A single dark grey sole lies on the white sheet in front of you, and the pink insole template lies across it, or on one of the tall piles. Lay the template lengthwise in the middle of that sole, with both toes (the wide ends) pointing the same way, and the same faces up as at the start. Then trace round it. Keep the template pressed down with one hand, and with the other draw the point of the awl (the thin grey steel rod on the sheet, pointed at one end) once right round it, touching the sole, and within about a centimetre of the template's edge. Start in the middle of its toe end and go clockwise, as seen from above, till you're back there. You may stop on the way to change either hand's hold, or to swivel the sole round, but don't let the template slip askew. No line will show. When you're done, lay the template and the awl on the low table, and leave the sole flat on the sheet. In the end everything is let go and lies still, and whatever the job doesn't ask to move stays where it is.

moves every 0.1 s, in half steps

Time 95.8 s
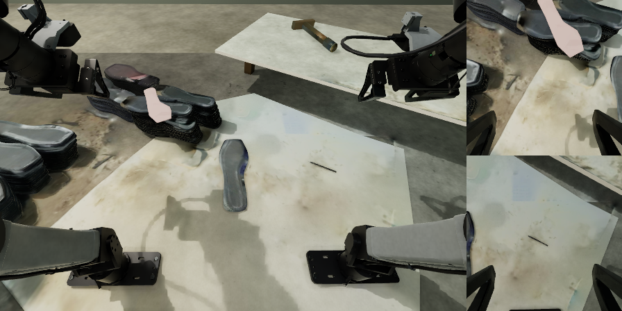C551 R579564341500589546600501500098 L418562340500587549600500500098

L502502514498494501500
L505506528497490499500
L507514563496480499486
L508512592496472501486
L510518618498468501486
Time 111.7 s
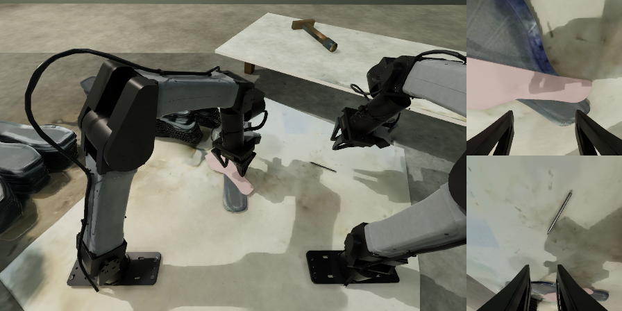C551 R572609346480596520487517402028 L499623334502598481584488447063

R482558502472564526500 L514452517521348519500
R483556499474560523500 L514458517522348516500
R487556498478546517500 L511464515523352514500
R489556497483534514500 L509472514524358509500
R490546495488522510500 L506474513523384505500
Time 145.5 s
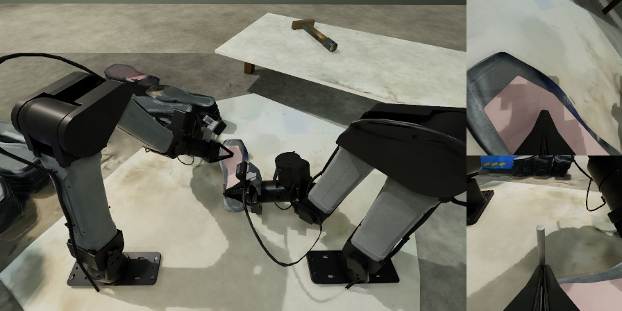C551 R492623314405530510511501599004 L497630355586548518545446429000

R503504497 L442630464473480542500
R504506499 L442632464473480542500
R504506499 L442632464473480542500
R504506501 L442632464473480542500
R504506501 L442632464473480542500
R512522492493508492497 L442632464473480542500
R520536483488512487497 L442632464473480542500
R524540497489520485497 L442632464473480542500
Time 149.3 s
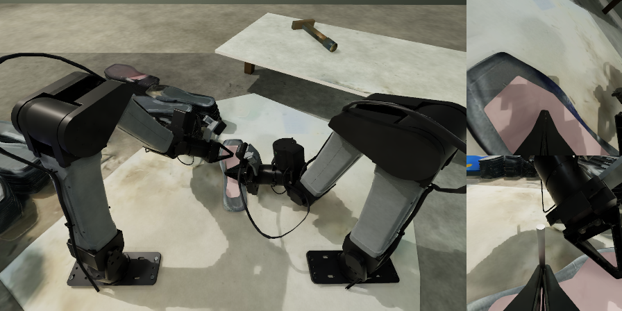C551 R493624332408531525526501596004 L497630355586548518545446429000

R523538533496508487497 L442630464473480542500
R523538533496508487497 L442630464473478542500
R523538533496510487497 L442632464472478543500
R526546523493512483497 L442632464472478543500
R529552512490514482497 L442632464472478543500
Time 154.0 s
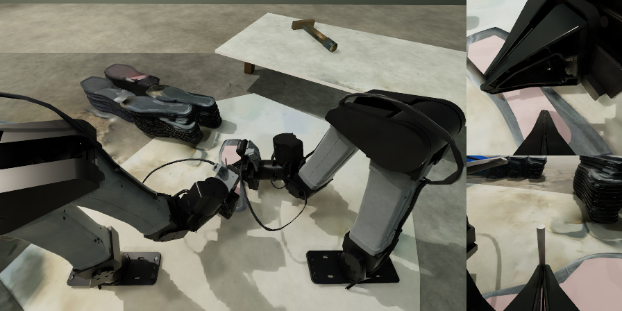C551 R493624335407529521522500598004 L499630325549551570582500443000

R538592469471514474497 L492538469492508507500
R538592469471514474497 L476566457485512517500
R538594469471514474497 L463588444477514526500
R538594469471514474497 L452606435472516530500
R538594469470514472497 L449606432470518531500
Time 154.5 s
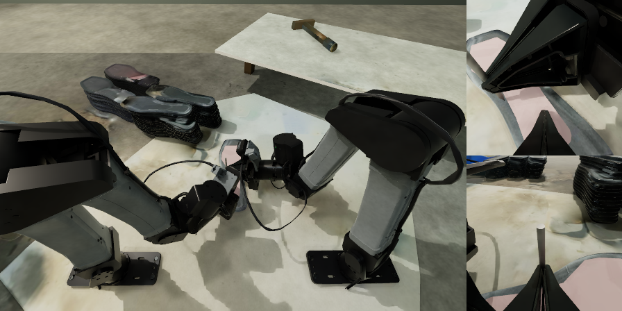C551 R493624335407529521522500598004 L499630325550548572582499443000

R538592469470514472497 L443614428467518536500
R538592469471514474497 L443614428465520536500
R538592469471514474497 L445612427465520536500
R538592469471514474497 L445612427465520536500
R538594469470514472497 L445612427465520536500
R538594469470514472497 L445612427465520536500
R538592469471514474497 L445612427465520536500
R538592469471514474497 L445612427465520536500
R538592469471514474497 L445612427465520536500
R532574481476514476497 L445612427465520536500
R526556496483516480497 L445612427465520536500
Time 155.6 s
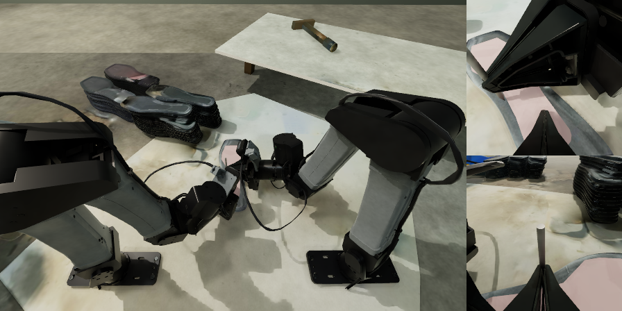C551 R493624335407529521522500598004 L499630325550548572583499444000

R523542507488516483497 L445612427465520536500
R522528516493518485497 L445612427465520536500
R520520523496516489497 L445612427465520536500
R518510530501516491497 L445612427465520536500
R517512532501514491497 L445612427465520536500
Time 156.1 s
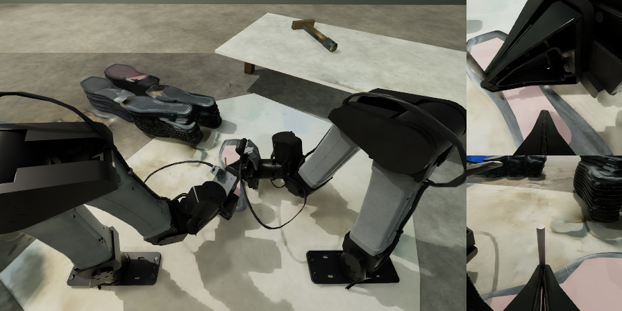C551 R493624335407531520521501598004 L499630325550548572583499444000

R517516534501512491497 L445612427465520536500
R516518537501510491497 L445612427465520536500
R515518533499508492497 L445612427465520536500
R513518529498506492497 L445612427465520536500
R513518527498504494497 L445612427465520536500
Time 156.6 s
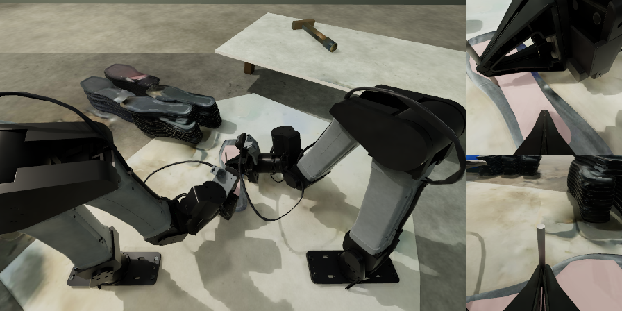C551 R493624340408532521522499598004 L499630325550547572583499444000

R513518527498504494497 L445612427465520536500
R512518525498504494497 L443612428465520536500
R512518525498506492497 L445612427465520536500
R512518530498508492497 L445612427465520536500
R512518532498508494497 L445612427465520536500
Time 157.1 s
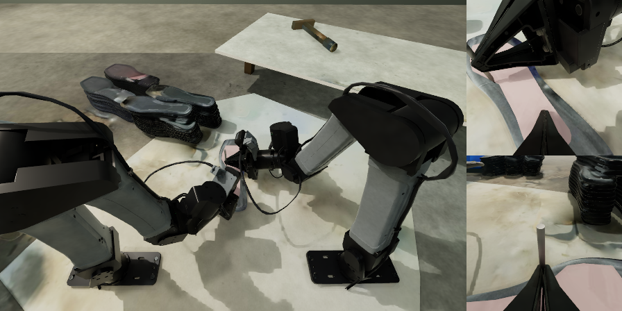C551 R492624343407532517518501598004 L499630325550547572583499444000

R512518532498510494497 L445612427465520536500
R512518532498510492497 L445612427465520536500
R511518534499512492497 L443612428465520536500
R511518534500512494497 L445612427465520536500
R511518534500512494497 L445612427465520536500
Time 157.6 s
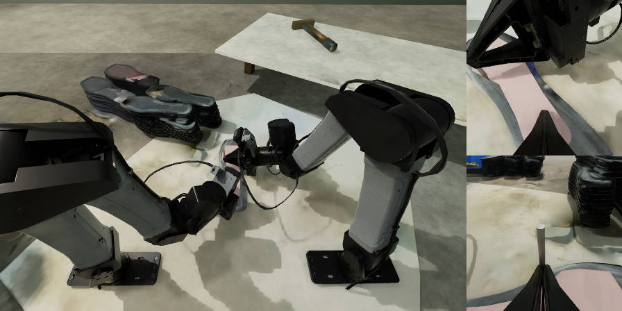C551 R491624345406531515517501599004 L499630325550547572583499444000

R511518534499512492497 L445612427465520536500
R509518535499514492497 L445612427465520536500
R508518533499514492497 L445612427465520536500
R508520533498514492497 L443612428465520536500
R506520534498514492497 L443612428465520536500
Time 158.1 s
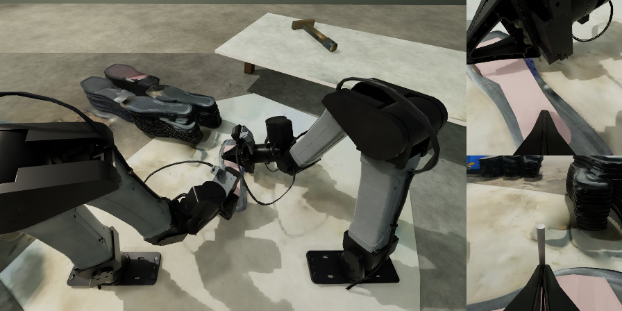C551 R490624348406531515516501599004 L499630325550547572583499444000

R504520532498514492497 L445612427465520536500
R501522529495514491497 L445612427465520536500
R500522527495514491497 L445612427465520536500
R498522528495514491497 L445612427465520536500
R499522530495516491497 L443612428466520538500
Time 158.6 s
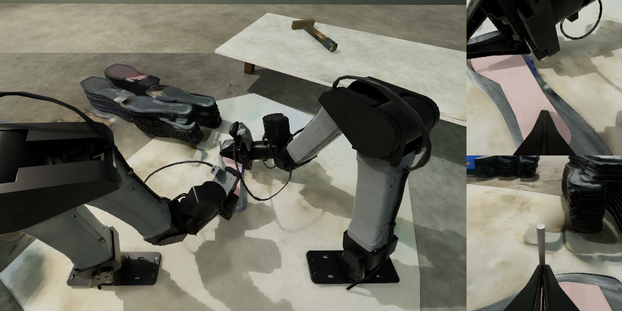C551 R488624351406531516518501598004 L499630325550547572583499444000

R507524536495520491497 L445612427466520538500
R515524539497522490497 L445612427465520536500
R519526540495522491497 L445612427465520536500
R521526540494522494497 L445612427466520538500
R523526539494522494497 L445612427466520538500
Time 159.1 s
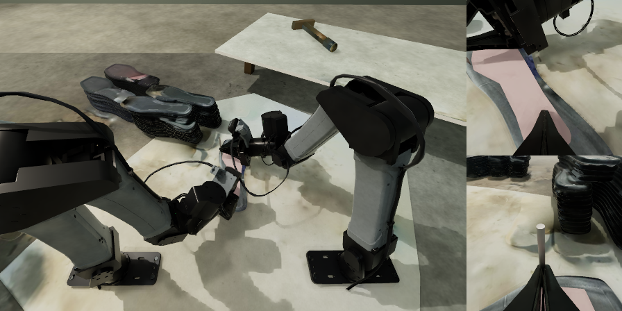C551 R488624355408532521522499597004 L499630325550547572583499444000

R523526539494522494497 L445612427465520536500
R523526539493522492497 L445612427465520536500
R520526536493522492497 L445612427465520536500
R520532523491520492497 L445612427466520538500
R519540509489516491497 L445612427466520538500
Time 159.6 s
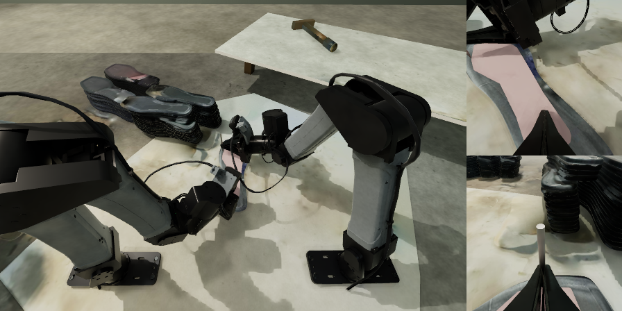C551 R489624359409532526527499596004 L499630325550547572583499444000

R520564485481512487497 L445612427465520536500
R522588464474510483497 L445612427465520536500
R524598457469508482497 L443612428466520538500
R529608451467508481497 L445612427466520538500
R529606453467508481497 L445612427465520536500
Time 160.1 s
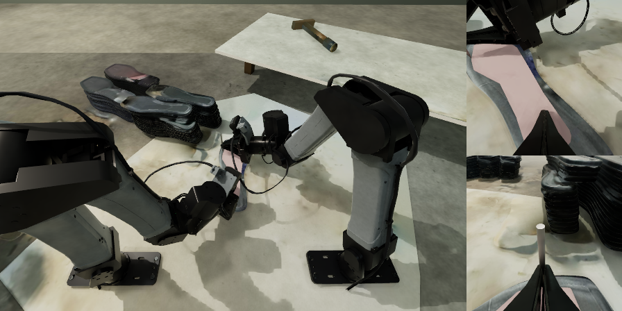C551 R489624359409531526527498596004 L499630325550547572583499444000

R528604455467508481497 L445612427465520536500
R526602456466508479497 L445612427466520538500
R526602456464508480497 L445612427466520538500
R528602455464508480497 L445612427465520536500
R528602455464508480497 L445612427465520536500
R528602455464508480497 L445612427465520536500
R528602455464508480497 L445612427466520538500
R527586473471512482497 L445612427466520538500
R528568489476516484497 L445612427465520536500
R530554509481522487497 L445612427465520536500
R532540530486528490497 L445612427466520538500
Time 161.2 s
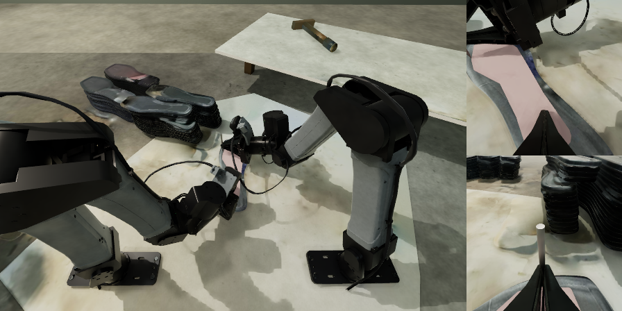C551 R489624359409530527528499596004 L499630325550547572583499444000

R532542536486528488497 L443612428466520538500
R534546540488530487497 L445612427465520536500
R535546544489530487497 L445612427465520536500
R536548541489528487497 L445612427466520538500
R537548543489528487497 L445612427466520538500
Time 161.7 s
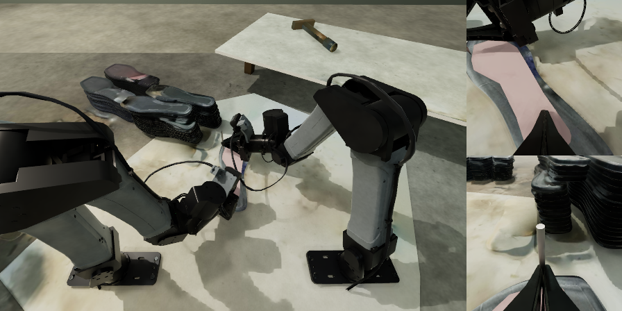C551 R489624362410531530531501595004 L499630325550547572583499444000

R538550540489526487497 L445612427465520536500
R537548538489524487497 L445612427465520536500
R536548535491524486497 L445612427466520538500
R536548535491522486497 L445612427466520538500
R536548533491520486497 L445612427465520536500
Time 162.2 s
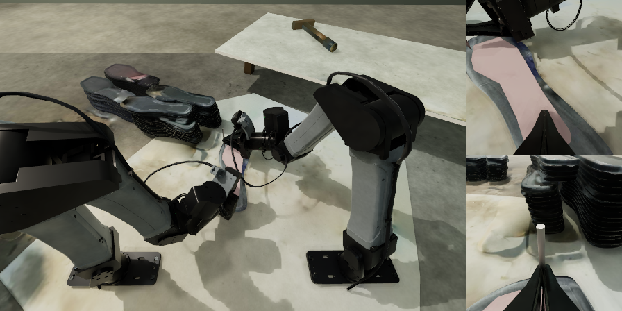C551 R490624365410531532533501594004 L499630325550547572583499444000

R536548535492518488497 L445612427465520536500
R536548533494518487497 L445612427466520538500
R537548532491518486497 L445612427465520536500
R537550532491520486497 L445612427465520536500
R536558522489520485497 L445612427466520538500
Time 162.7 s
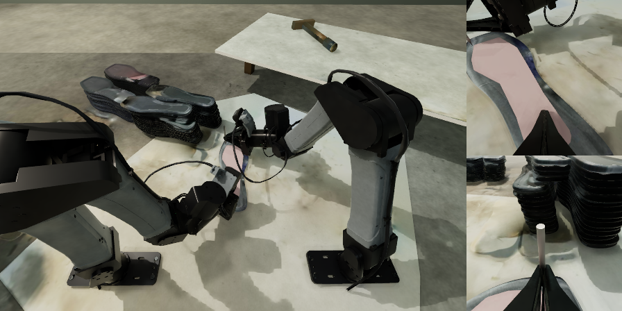C551 R491624368410531531533501594004 L499630325550547572583499444000

R533566513487518485497 L445612427466520538500
R532588488479516481497 L445612427465520536500
R531612467472514479497 L445612427465520536500
R531622459470514478497 L445612427466520538500
R530632450465512475497 L445612427465520536500
R534628456463514476497 L445612427465520536500
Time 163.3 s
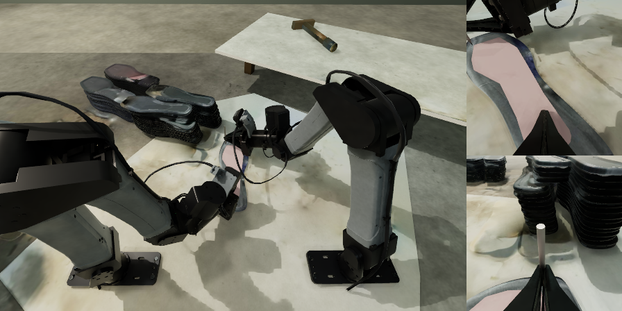C551 R491624368410530532533500594004 L499630325550547572583499444000

R533626458463514476497 L443612428465520536500
R533624460465514475497 L445612427466520538500
R533624460465514475497 L445612427466520538500
R533624460465514475497 L445612427465520536500
R533624460465514475497 L445612427465520536500
R533622460465514475497 L445612427466520538500
R533624460465514475497 L445612427466520538500
R534604475470516478497 L445612427465520536500
R536586489475518481497 L445612427465520536500
R538568501480518483497 L445612427466520538500
R540548513487520485497 L445612427466520538500
R538542515489518487497 L445612427465520536500
R542534520491518486497 L445612427465520536500
R547540515489518487497 L445612427466520538500
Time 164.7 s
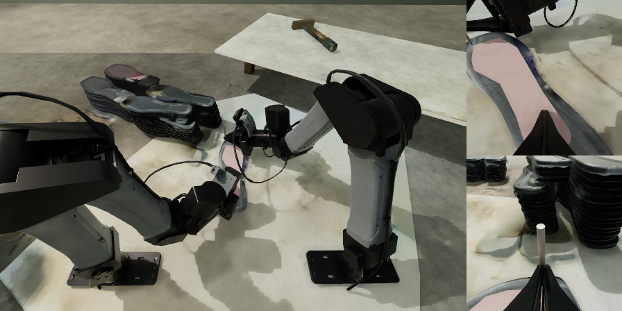C551 R491624368410530531533501595004 L499630325550547573583499444000

R551546509488518487497 L445612427466520538500
R556552503487518485497 L445612427465520536500
R558558496484518484497 L445612427465520536500
R559562494483518485497 L445612427466520538500
R562566491482520483497 L445612427466520538500
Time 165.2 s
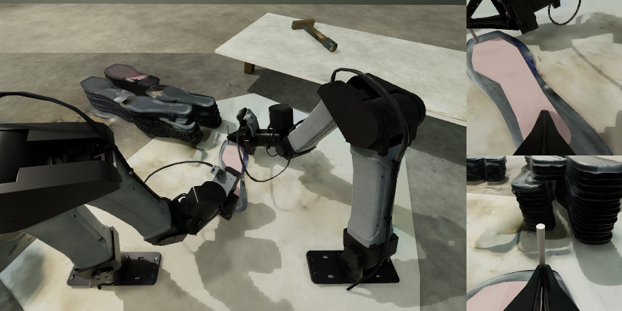C551 R494624368410530531533500595004 L499630325550547573583499444000

R562572491480520483497 L445612427465520536500
R563576488479520481497 L445612427465520536500
R565580488477520482497 L445612427466520538500
R568582489477522480497 L445612427466520538500
R566580490477524480497 L445612427465520536500
